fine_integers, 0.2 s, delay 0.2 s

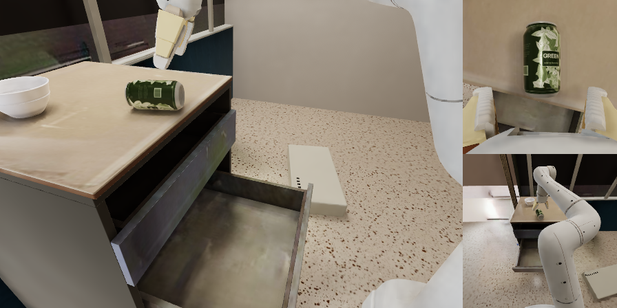R 738 -30 117, 30 7 -95, 21 -98 0, 114. Camera 444 463 242, 25 -80 -55, -95 -30 0
73828,-2971,11653,-30499,-3236,-4795,11405

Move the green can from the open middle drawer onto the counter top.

done
